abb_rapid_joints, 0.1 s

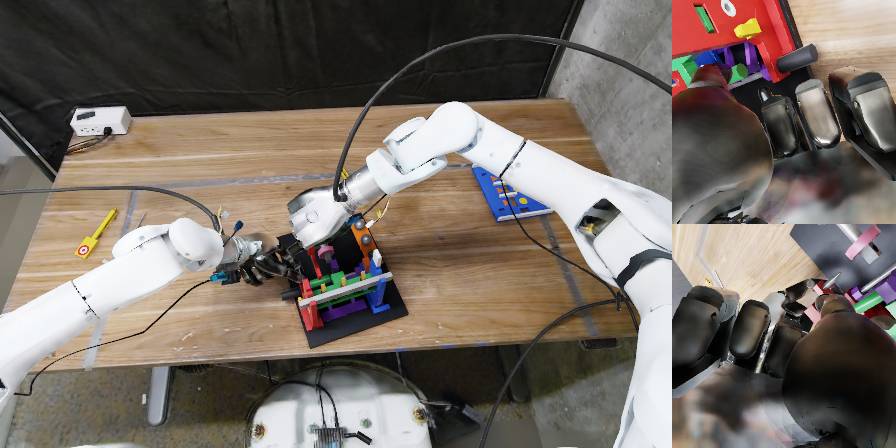R joints 8 -40 -65 -95 -66 62 -1, 460 45 168, 27 12 -95, 18 -98 -7, 10, tips -14 -156 235, -14 -173 236, 3 -143 142, 23 -147 143, 40 -148 124. L joints 18 65 59 -124 -36 47 -18, 429 68 89, -46 -66 -59, 69 16 -71, 34, tips -45 145 232, -45 189 233, -19 151 138, 1 153 133, 18 163 120. Camera 34 36 875, 55 -5 -83, -10 -100 0
T_ROB_R: MoveAbsJ [7.9,-39.5,-64.6,-94.9,-66.4,62.2,-1.3], vmax, fine, tool0;
T_ROB_R: g_MoveTo 9.7;
T_ROB_R: Set_thumb [-13.8,-155.5,235.0];
T_ROB_R: Set_index [-14.5,-172.7,236.1];
T_ROB_R: Set_middle [2.9,-143.3,141.8];
T_ROB_R: Set_ring [22.9,-146.8,142.8];
T_ROB_R: Set_little [39.9,-148.3,124.4];
T_ROB_L: MoveAbsJ [18.3,64.8,59.2,-124.3,-36.0,47.0,-18.5], vmax, fine, tool0;
T_ROB_L: g_MoveTo 34.3;
T_ROB_L: Set_thumb [-44.6,144.9,232.5];
T_ROB_L: Set_index [-44.6,189.0,232.6];
T_ROB_L: Set_middle [-19.4,150.6,138.3];
T_ROB_L: Set_ring [1.2,152.5,133.1];
T_ROB_L: Set_little [17.9,163.5,120.4];

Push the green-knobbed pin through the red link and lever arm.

T_ROB_R: g_MoveTo 0.0;
T_ROB_R: Set_thumb [-14.0,-155.2,235.2];
T_ROB_R: Set_index [-14.5,-172.8,236.2];
T_ROB_R: Set_middle [2.8,-143.4,141.7];
T_ROB_R: Set_ring [22.9,-146.8,142.9];
T_ROB_L: MoveAbsJ [19.1,63.7,59.7,-125.1,-35.8,48.0,-16.7], vmax, fine, tool0;
T_ROB_L: g_MoveTo 33.1;
T_ROB_L: Set_index [-44.7,189.1,232.6];
T_ROB_L: Set_middle [-19.3,150.6,138.4];
